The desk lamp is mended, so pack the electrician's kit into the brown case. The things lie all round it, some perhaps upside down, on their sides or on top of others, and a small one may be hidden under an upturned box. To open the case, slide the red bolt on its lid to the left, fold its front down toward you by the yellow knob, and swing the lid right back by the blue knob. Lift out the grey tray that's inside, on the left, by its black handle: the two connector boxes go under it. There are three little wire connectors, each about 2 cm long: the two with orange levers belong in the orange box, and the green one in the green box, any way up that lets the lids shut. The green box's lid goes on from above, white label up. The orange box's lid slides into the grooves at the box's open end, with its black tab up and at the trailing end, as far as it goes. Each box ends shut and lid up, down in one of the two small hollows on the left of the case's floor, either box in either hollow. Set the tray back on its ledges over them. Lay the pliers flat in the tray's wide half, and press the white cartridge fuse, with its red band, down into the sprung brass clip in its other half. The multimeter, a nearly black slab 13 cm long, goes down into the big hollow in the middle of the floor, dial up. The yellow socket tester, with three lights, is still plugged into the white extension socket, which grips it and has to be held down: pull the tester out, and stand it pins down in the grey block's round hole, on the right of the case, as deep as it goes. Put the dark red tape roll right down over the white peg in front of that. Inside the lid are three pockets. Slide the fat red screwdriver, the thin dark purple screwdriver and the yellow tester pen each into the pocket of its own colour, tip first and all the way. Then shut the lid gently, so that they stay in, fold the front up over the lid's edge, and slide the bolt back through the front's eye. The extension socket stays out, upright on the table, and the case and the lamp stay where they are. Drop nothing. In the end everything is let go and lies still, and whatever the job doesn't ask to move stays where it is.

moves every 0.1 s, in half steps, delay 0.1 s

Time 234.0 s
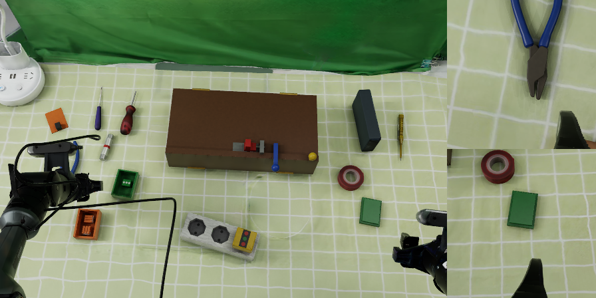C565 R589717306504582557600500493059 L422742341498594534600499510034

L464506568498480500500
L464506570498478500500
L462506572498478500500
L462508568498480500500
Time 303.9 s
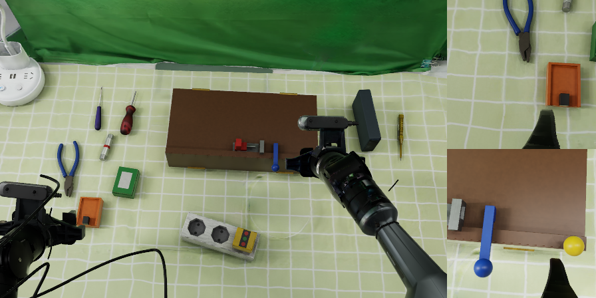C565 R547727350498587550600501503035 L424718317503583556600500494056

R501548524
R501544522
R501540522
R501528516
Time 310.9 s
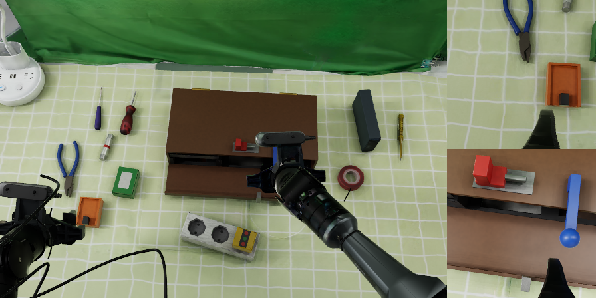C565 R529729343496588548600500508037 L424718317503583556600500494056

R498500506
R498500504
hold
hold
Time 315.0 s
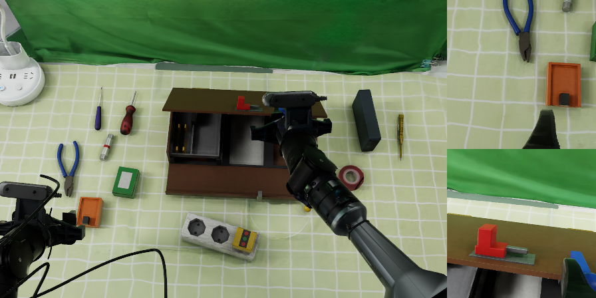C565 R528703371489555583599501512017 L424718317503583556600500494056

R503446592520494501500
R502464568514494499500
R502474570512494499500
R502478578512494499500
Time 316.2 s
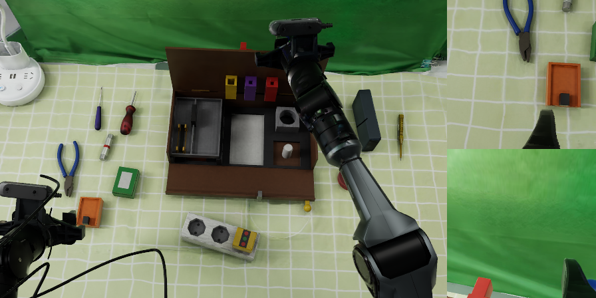C565 R530693404484538591599501517017 L424718317503583556600500494056

R503520554506496500500
R503522548
R504520532
R503518516
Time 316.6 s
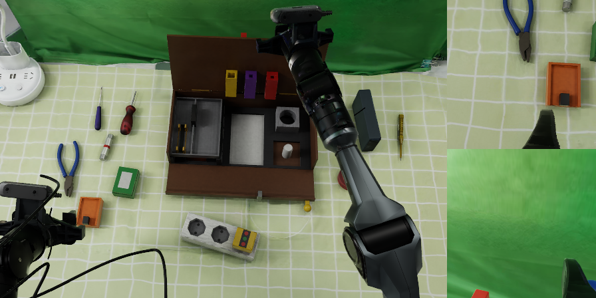C565 R530694413482534592598501519016 L424718317503583556600500494056

R502516506
R502516504
R500516502498500498532
R502516502498500498532
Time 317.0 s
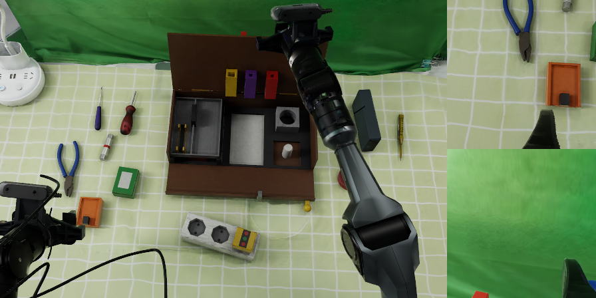C565 R530695413481534592598501519022 L424718317503583556600500494056

R502510502498500498519
hold
R502494500
R502490500
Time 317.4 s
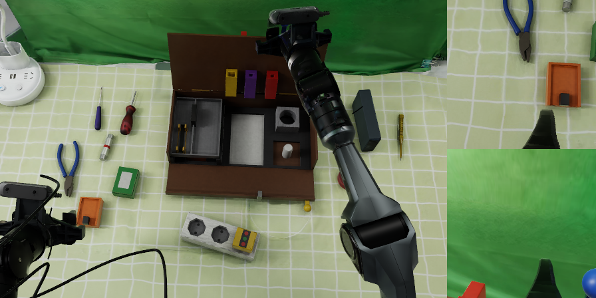C565 R530698414482536591598500520047 L424718317503583556600500494056

R502490500
R501478490
R503466480
R504452470
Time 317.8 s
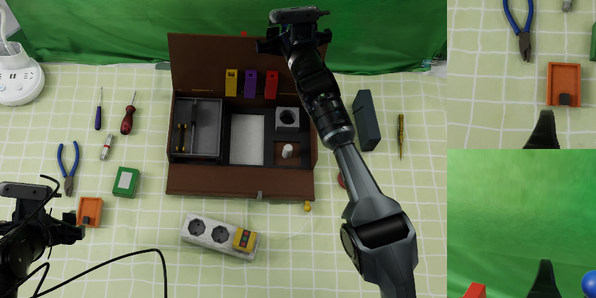C565 R530697413482536592598500520047 L424718317503583556600500494056

R504442464
R504448464
R500456466
R497476478
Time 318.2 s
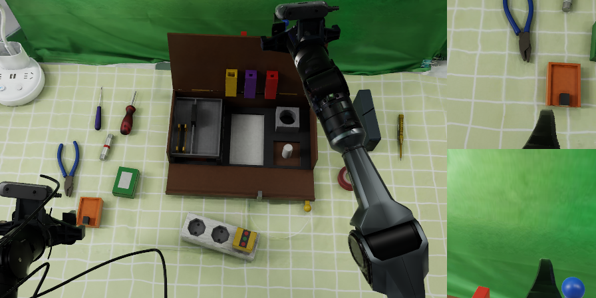C565 R532688409482535592598500519047 L424718317503583556600500494056

R495492488
R496500492
R496504494
R494502494
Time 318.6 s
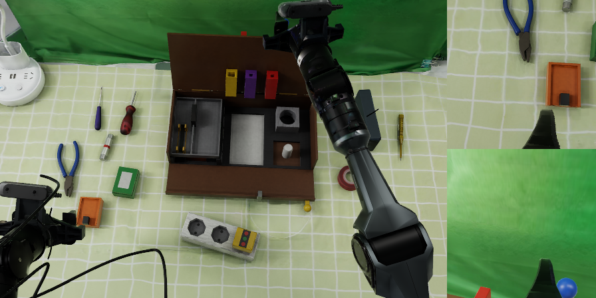C565 R532686407483535592598500519047 L424718317503583556600500494056

R494500494
R496498496
R498498496
hold
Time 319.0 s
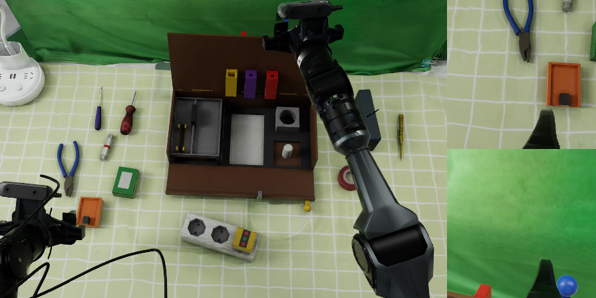C565 R532686407482535592598500519047 L424718317503583556600500494056

hold
hold
hold
R511506481498502500500 L515504517498500500494
R524514463494502500500 L532508534498500500494
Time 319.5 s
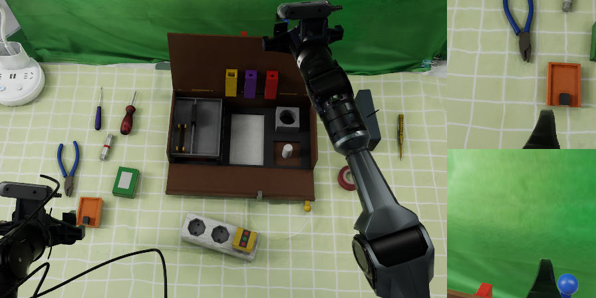C565 R532686406482536592598500519047 L425718317504583556600499494055

R533518448492504500500 L545506554498500500488
R539516440492504500500 L552504567500498500488
R543516440492506500500 L554500571502498500488
R547516439492506498500 L556500571502498500490
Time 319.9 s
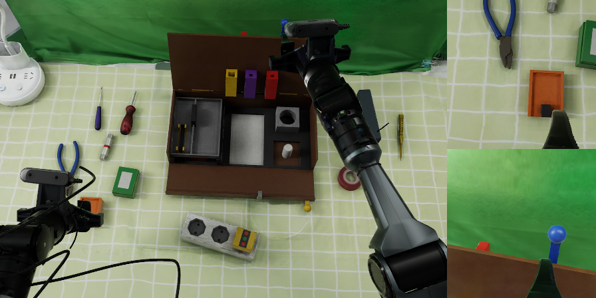C565 R536690396484542589598501518047 L432721324504586552600499494040

R549518437492506498500 L558498573502498500494
R549520437492506498500 L560500573502498500500
R548522435490506499500 L562500573500498500500
R548522435490506501500 L564500573
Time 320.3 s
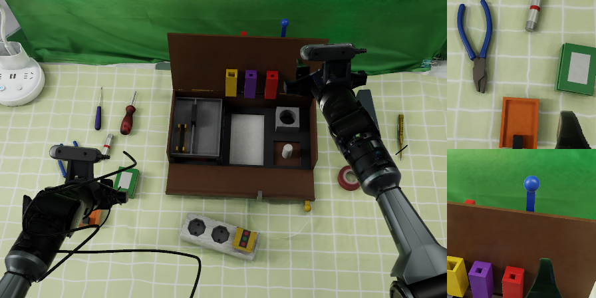C565 R543694384487549586599502515047 L441723335502587549600500495033

R548522435490506501500 L564502571500500498500
R548522435490506501500 L562504569
R546524435490506499500 L562504567498500500500
R546524435490506499500 L562504565496500500500
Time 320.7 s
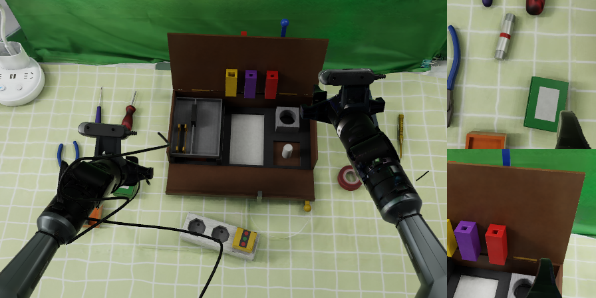C565 R552698370490555583599502511047 L453725348503588548600500495033

R546526433488506499500 L562504563
R548526431486506499500 L562504563496498500500
R548528431486508499500 L562504563496498500500
R548530431486508499500 L562504563496498500500
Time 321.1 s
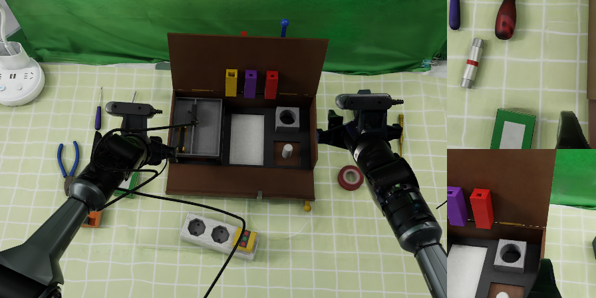C565 R558701360492560580600503508047 L462727357502589546600500496033

R548532431486508499500 L561504561496500500500
R548532431486506499500 L561504561496500500500
R548532429484506499500 L559504555494500498500
R548530429484506497500 L557504551
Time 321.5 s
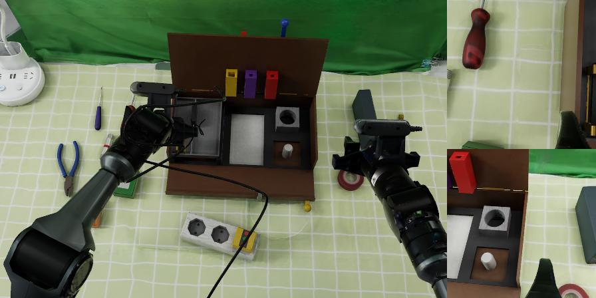C565 R566705346495566575600503504047 L472730370501590543600501496033

R548530429484506497500 L555502545496500498500
R548530427484506499500 L546500537
R548532427484506499500 L542500530496500498500
R546532427484506499500 L535498524
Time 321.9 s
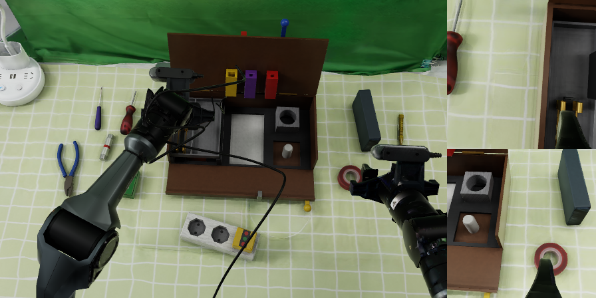C565 R572709335498571570600502501047 L479731377501591542600501497033

R544532427486506499500 L525496513
R546530427486506499500 L516494503
R544530427484506499500 L512492499
R529522452488504499500 L510492499
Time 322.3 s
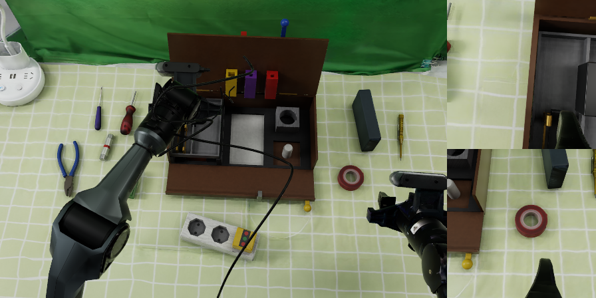C565 R581713321501576564600501497047 L481732379500592540600500498033

R526520459490502499500 L510492497
R526520459490504501500 L510492497
R526520457490504501500 L508494498
R522518463490502501500 L506494500
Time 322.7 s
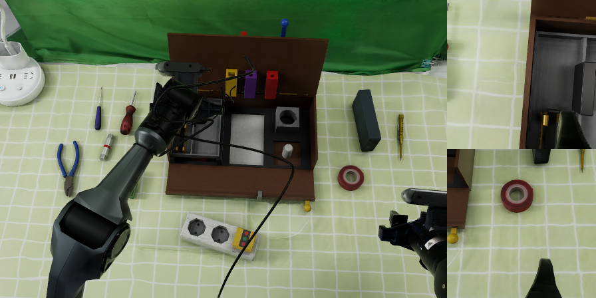C565 R585715314502579561600501496047 L482732379501592540600500498033

R517514473492502500500 L502496500
R515512477494502500500
R513512479494502500500
R511512481494502500500
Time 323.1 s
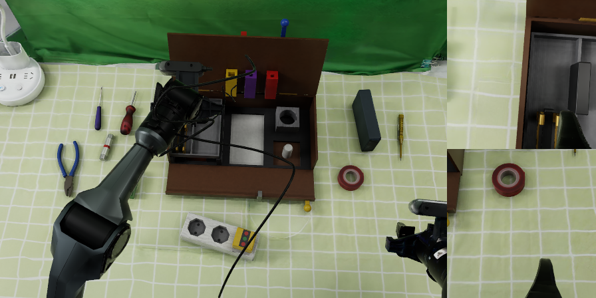C565 R587717310503581559600500495047 L483731379501592540600500497033

R511512483494502500500
R511510483
R511510483
R507510486494502502500
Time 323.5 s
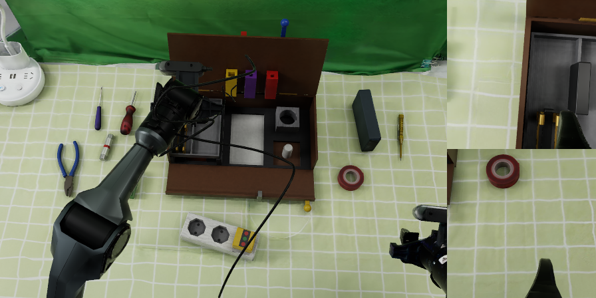C565 R589717308503582558600500495047 L483731379501592540600500497033

R505508490
R504506494
R502504498
R502504500
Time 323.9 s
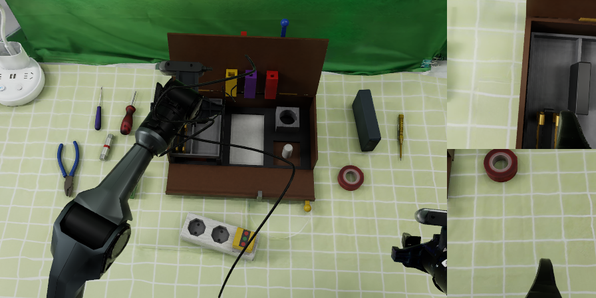C565 R589718306503582557600500494047 L483731379501592540600500497033

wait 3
L500518506
L501534512
L501548518
L499560522
L497558520
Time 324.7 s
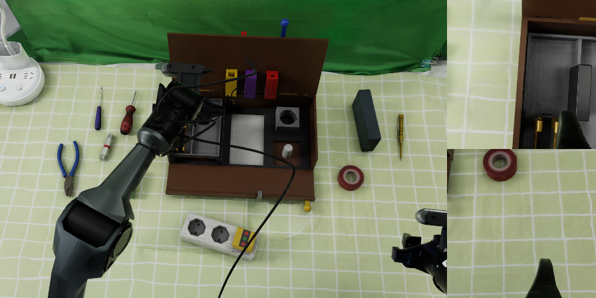C565 R589718306503583556600501494047 L483735380502592540600500496033

L497550518
L495544518
L493542518
L493532514
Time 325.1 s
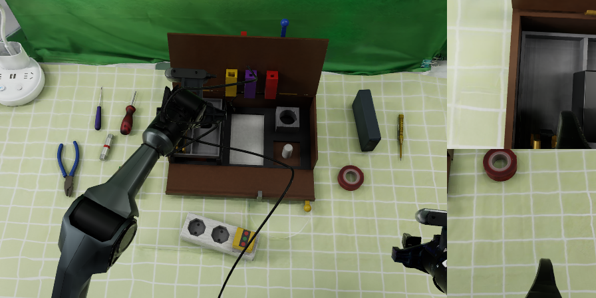C565 R589718306503583556600501494047 L484742382502592540600500495033

L493522510
L492514506
L492510506
L492510506500498502468
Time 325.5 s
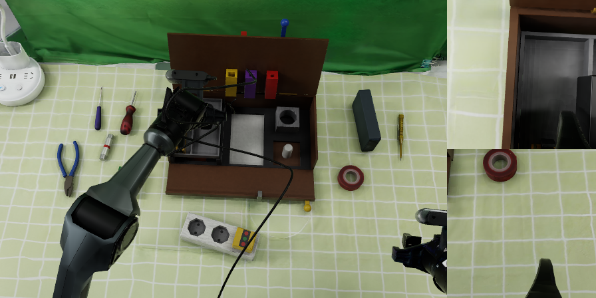C565 R589718306503583556600501494047 L484744383502592540600499495033

L492508506500498502468
L492506506500498500483
L498506504502500500491
L500504504502500500491
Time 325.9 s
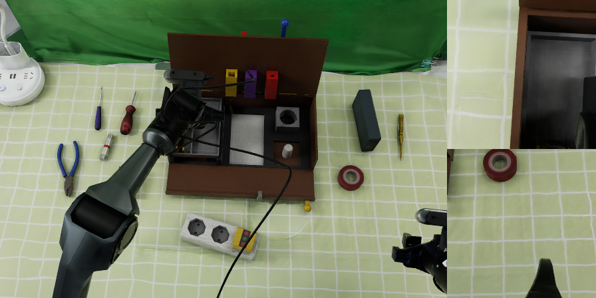C565 R589718306503583556600501494047 L483745383502592539600500496011

L500504504502500500491
L502504502
L500504502
L502490500
L504478498
L504454498
L500430498
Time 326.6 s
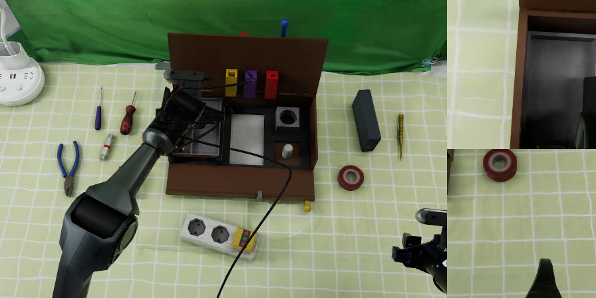C565 R589718306503583556600501494047 L483745383502592540600500496011

L484418469
L473414441
L463432420
L455452416
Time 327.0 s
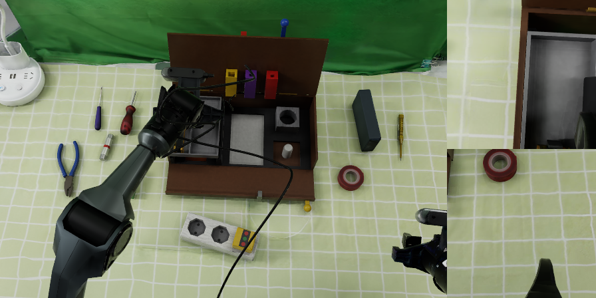C565 R589718306503583556600501494047 L483737378502592540600499496011

L449470417498500502491
L467474442
L469474444
L466474436
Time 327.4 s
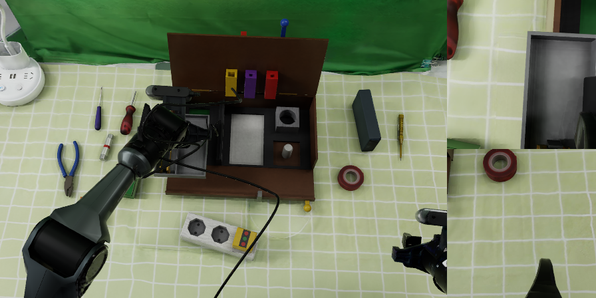C565 R589718306503583556600501494047 L475735365501593538600500496011

L462476424
L473476443
L473478443
L468480436504504500491
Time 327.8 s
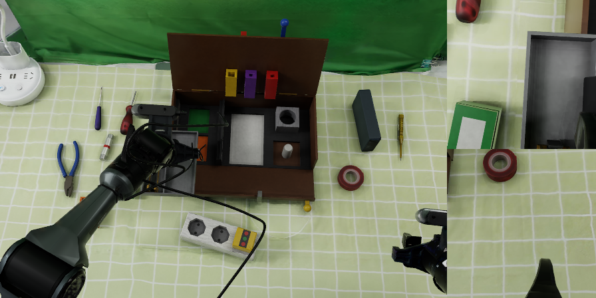C565 R589718306503583556600501494047 L470734354501592538600500497011

L464480422
L475480441
L475482441
L474486433
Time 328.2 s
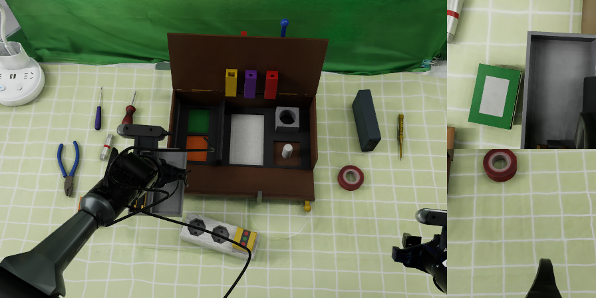C565 R589718306503583556600501494047 L465734344502592539600500496011

L468488422
L477488441
L477500445
L477514441502504500491
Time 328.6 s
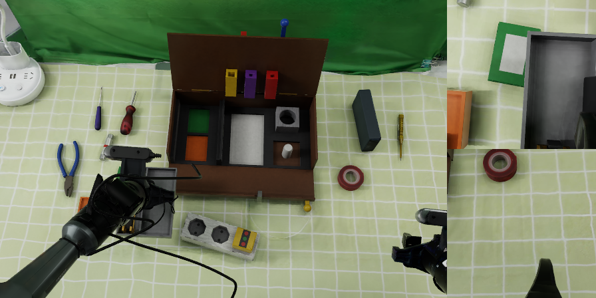C565 R589718306503583556600501494047 L460734334502592539600500496011

L472526431
L479516449
L484522463
L488528471
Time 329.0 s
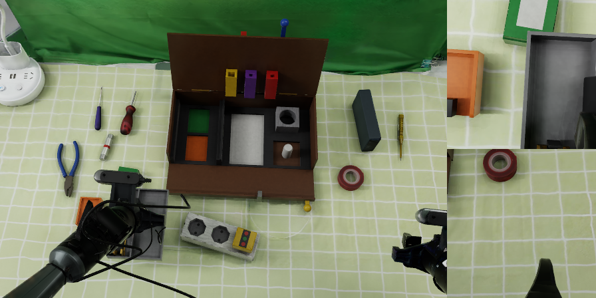C565 R589718306503583556600501494047 L455740324502592539600500496011

L490532472
L491526476
L495514484
L495510488
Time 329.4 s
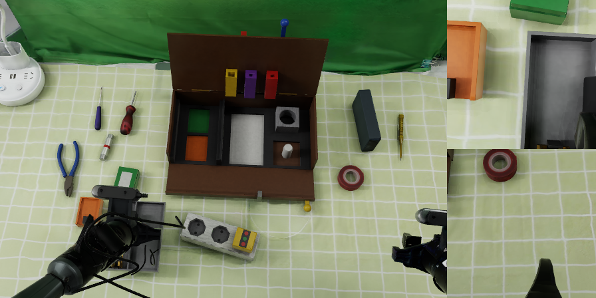C565 R589718306503583556600501494047 L453746320502592539600499496011

L497508490
L498508492500502502491
L498508492
L496508492
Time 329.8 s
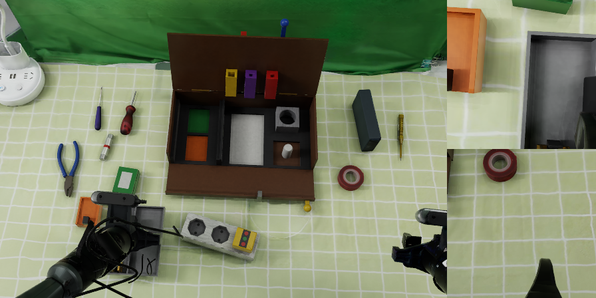C565 R589718306503583556600501494047 L453749318503592540600499495011

L495512490
L496512492
L496506494
L498500496
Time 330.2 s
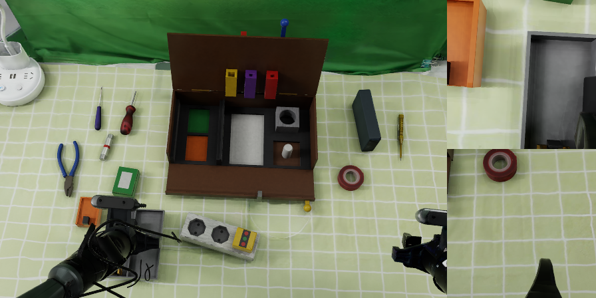C565 R589718306503583556600501494047 L452751317503592540600499495011

L498496498
L498496498
L498496498
L498496498
L496498498
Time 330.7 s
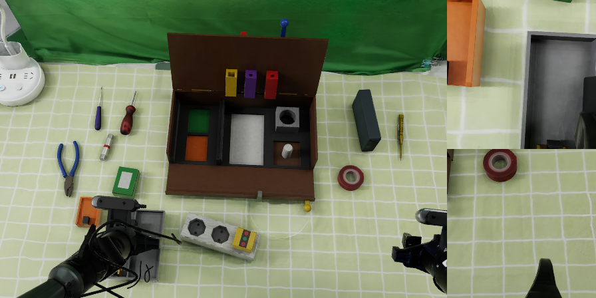C565 R589718306503583556600501494047 L453751317503592540600498495011

L496496498
L496496498
L498496500
L500496502
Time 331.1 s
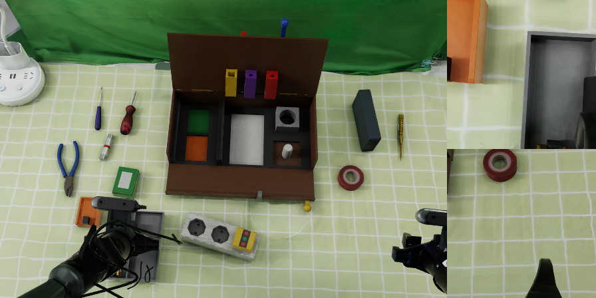C565 R589718306503583556600501494047 L452752316502592539600500495011

L502496502
L502496504
L502496504
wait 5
L500512498502500500491
L502522496504500500491
